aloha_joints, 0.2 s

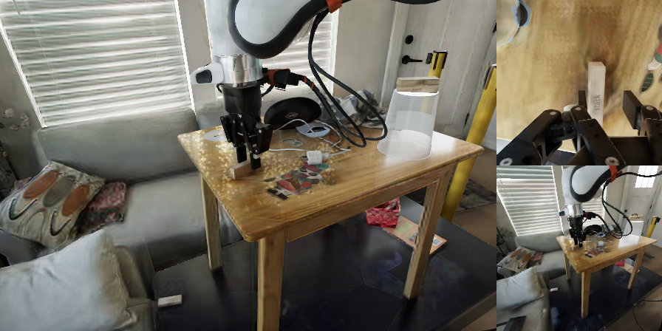R joints 13 20 14 -97 -6 115 -61, 578 278 31, -3 -1 -100, -100 -2 3, 41. Camera 147 599 310, 71 -52 -48, -62 -78 -7
[0.231, 0.342, 0.251, -1.693, -0.100, 2.005, -1.064, 0.47]

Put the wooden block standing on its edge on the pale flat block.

[0.232, 0.363, 0.249, -1.695, -0.106, 2.047, -1.063, 0.48]
